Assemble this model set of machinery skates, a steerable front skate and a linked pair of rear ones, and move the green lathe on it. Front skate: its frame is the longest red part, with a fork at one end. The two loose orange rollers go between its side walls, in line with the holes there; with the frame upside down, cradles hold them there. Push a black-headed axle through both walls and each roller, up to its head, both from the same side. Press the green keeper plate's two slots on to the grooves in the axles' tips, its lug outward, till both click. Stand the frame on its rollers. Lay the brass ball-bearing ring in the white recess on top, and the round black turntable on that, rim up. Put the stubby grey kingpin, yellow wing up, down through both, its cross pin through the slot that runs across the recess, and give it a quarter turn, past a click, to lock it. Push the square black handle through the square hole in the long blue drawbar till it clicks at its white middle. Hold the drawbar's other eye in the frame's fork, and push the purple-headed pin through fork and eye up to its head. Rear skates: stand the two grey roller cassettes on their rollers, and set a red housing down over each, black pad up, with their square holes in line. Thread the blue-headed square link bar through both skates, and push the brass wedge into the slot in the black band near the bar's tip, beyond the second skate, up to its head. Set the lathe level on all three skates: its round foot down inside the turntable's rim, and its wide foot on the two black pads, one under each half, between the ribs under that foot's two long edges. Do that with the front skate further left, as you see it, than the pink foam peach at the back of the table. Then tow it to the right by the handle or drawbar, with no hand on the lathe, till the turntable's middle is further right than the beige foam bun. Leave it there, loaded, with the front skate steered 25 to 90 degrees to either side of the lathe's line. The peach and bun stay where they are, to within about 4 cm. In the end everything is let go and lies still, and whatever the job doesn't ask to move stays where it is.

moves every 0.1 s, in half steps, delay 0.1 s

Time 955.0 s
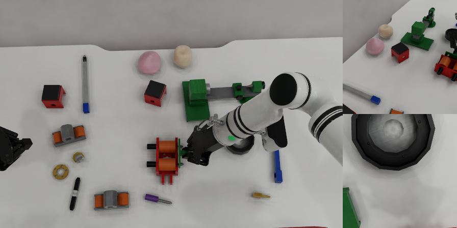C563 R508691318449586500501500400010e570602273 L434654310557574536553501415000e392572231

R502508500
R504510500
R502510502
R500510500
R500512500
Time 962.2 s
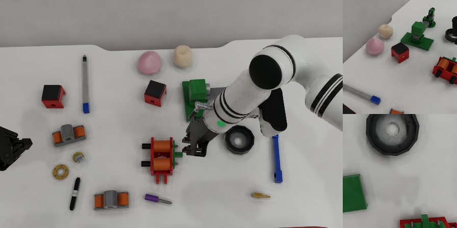C563 R508678318464593500500500400017e573592281 L434654310557574536553501415000e392572231

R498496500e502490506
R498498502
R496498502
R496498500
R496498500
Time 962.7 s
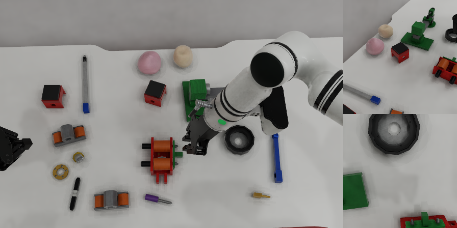C563 R508677318464593500501500400017e575591282 L434654310557574536553501415000e392572231

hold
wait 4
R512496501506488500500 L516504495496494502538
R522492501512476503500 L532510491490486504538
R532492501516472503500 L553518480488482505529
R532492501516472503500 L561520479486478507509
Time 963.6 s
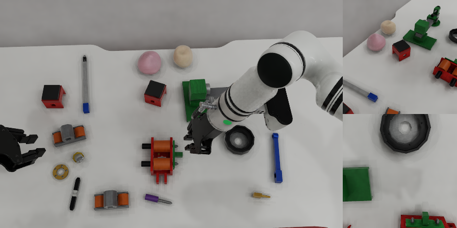C563 R511675318463593501515507401017e579591281 L439656309551578536562496422036e392568232

R524494501510480502500 L553514480490486506500
R524494501510482502500 L553512486492486508500
R526492501514476503500 L551518486490480510500
R520496501510484500500 L547506488498494506500
R514498501506492500500 L532500495500498504500e505496522
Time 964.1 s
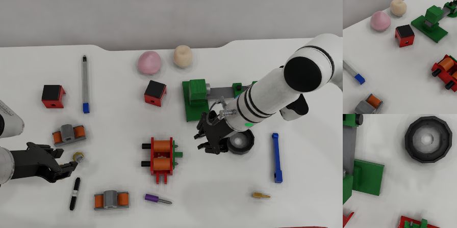C563 R516674319460592504533518407017e587591279 L452660304541584536575492434037e392561240

R518496499510484502500 L541512488494484506500e507534512
R530494501514476501500 L565518483490480508500
R526494501510480500500 L563512487494484508500
R522492501512480501500 L563512487496482506500
R526492501514476503500 L561520481492476508500
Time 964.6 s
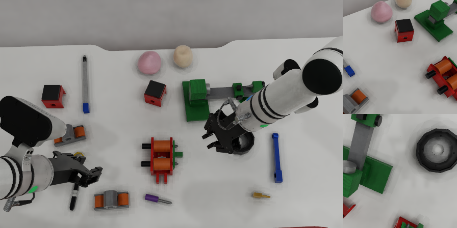C563 R520672319459591505547526416017e592590278 L462663302531588536585491449037e396571245

R524494501512480501500 L561514483494482504500
R526494501512482501500 L563512487496482504500
R526490501516476503500 L563518483494474508500
R526494501512482501500 L565514481494480506500
R524494503512482501500 L563514481496480504500
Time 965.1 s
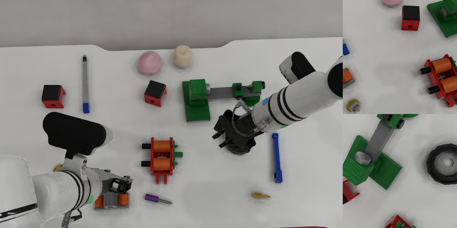C563 R526670319456590507563536431017e598590275 L476668297518592536595493470037e410591253

R524492501516476501500 L561520483496474508500
R526494501514482501500 L559518481496480506500
R524492501514482501500 L561518483498480506500
R526490501516476501500 L559526483498472508500
R524492503512482501500 L557522484498480504500
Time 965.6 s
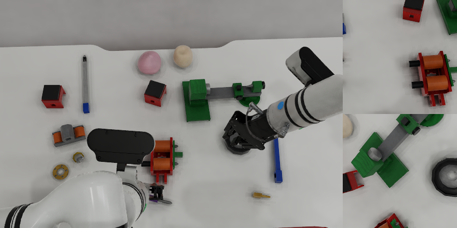C563 R531668319454588510575545451017e604589271 L489673294504593535600498493037e432603259

R526492503514480501500 L530526495498490504500
R530488501520472501500 L512534507500494504500e519496513
R536488502522472499500 L506522506e507488518
R536488502522472499500 L502506502
R536488502522470499500
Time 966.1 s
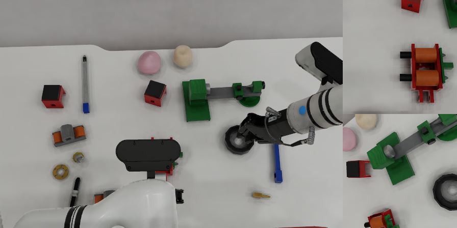C563 R538666319451586513584550478017e610587266 L495679293499594535600500501037e444605261

R538488504522472499500
R536488504522472499500 Le497486518
R536490502522472499500 Le497482522
R536490502522472499500
R538488502522472497500
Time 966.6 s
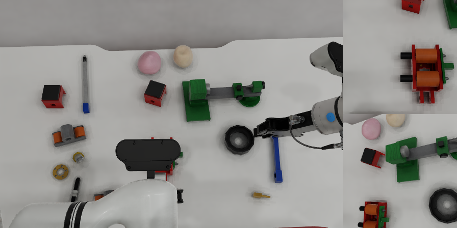C563 R546663319448584516585550514017e616585261 L495679293499594535600501500037e443603264

R538488502522474497500
R538490502522472497500
R538490500522472497500 Le497482520
R538490502524474497500 Le497480522
R538490500524474497500
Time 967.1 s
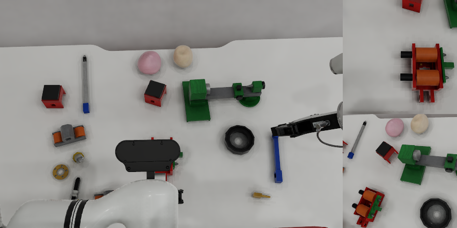C563 R555659320444581520576540551017e620584254 L495679293499594535600501500037e443602265

R538490500522474497500
R538490500522474497500
R538490500524474495500
R538490500524476495500 Le499482518
R536490500522476495500 Le499482518
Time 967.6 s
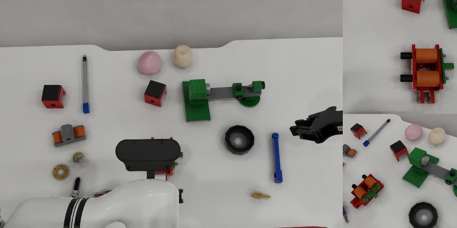C563 R563657320442578523563525574017e622584250 L495679293499594535600501501037e443600266

R524496499512486497500
R522496499512488499500
R522494499516484499500
R522496499512488497500
R514496499508492498500 Le499484514
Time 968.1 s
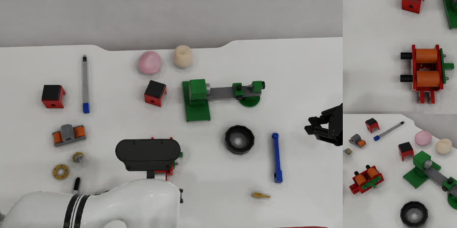C563 R569655320440576526550510586017e623585247 L495679293499594535600501500037e443599268

R514496499508492498500 Le499484514
R516496499510490498500
R516496499510488498500
R518496499510490498500
R512498499506494498500
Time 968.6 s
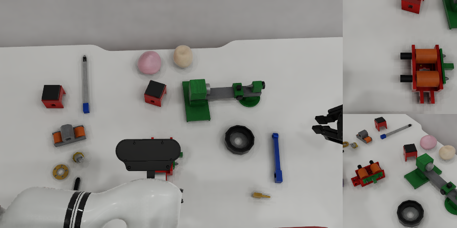C563 R572654320439574527542502591017e624585246 L495679293499594535600501500037e444597270

R504500498
Le500490510
Le500490508
hold
hold
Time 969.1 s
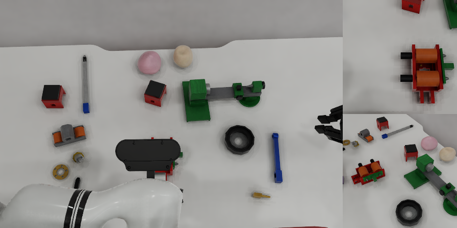C563 R572654320439574527540500592017e624585245 L495679293499594535600501500037e444596271

hold
L499514512
L501530524
L498544536
L500546536
L499532526
